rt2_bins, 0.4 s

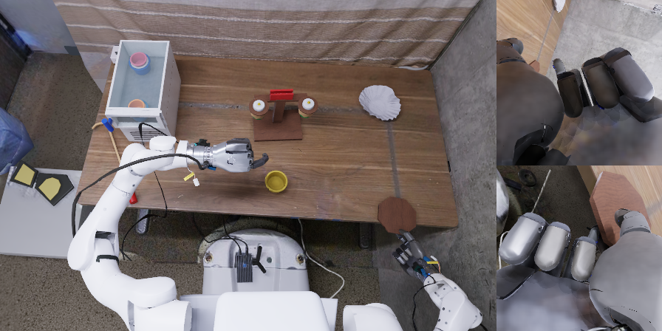R 283 -521 9, 87 48 -12, 11 6 99, 30, tips -49 -146 231, -48 -182 232, -22 -142 136, 2 -144 130, 17 -149 127. L 459 24 295, 63 -46 -63, -6 -83 55, 46, tips -76 142 216, -75 196 217, -40 149 120, -16 154 117, 1 158 112. Camera 50 49 1221, 38 0 -93, 2 -100 1

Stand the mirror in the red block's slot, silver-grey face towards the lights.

0 137 130 128 128 128 128 178 128 128 128 128 128 128 128 128 128 128 128 128 128 128 128 128 128 128 128 128 128 127 128 128 128 128 128 128 128 128 128 128 128 128 128 128 128
